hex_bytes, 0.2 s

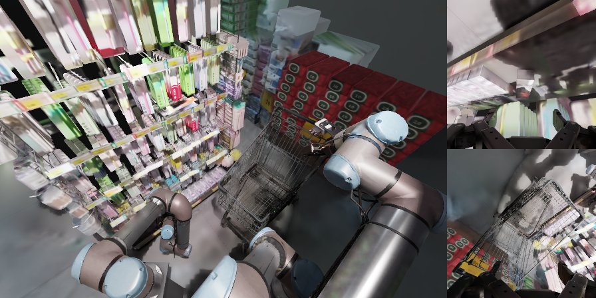R 370 533 445, 0 88 47, -100 -1 2, 87. L -376 1423 615, -16 56 81, -98 -1 -19, 88. Camera 1575, 2 75 66, 100 -3 0

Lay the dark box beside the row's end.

8008008008008008000088DD8488CD851816827002
